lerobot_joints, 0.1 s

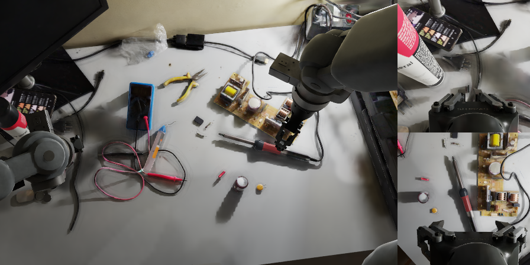R joints -115 -73 36 109 113 -25 -16, 375 -249 129, -6 3 -100, 76 -64 -6, 101. L joints -5 -24 79 -114 -126 6 -56, 440 283 39, 41 8 -91, 19 -98 0, 17. Camera 88 -4 999, 34 -4 -94, -12 -99 0
{"right_j1.pos": -115.2, "right_j2.pos": -73.4, "right_j3.pos": 36.1, "right_j4.pos": 109.3, "right_j5.pos": 113.3, "right_j6.pos": -25.2, "right_j7.pos": -16.2, "right_grip.pos": 100, "left_j1.pos": -5.2, "left_j2.pos": -23.7, "left_j3.pos": 79.4, "left_j4.pos": -113.9, "left_j5.pos": -126.4, "left_j6.pos": 6.3, "left_j7.pos": -55.5, "left_grip.pos": 16}

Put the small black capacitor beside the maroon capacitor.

{"right_j1.pos": -115.2, "right_j2.pos": -73.4, "right_j3.pos": 36.1, "right_j4.pos": 109.3, "right_j5.pos": 113.3, "right_j6.pos": -25.2, "right_j7.pos": -16.2, "right_grip.pos": 100, "left_j1.pos": -5.0, "left_j2.pos": -23.9, "left_j3.pos": 79.4, "left_j4.pos": -113.8, "left_j5.pos": -126.4, "left_j6.pos": 6.3, "left_j7.pos": -55.6, "left_grip.pos": 17}
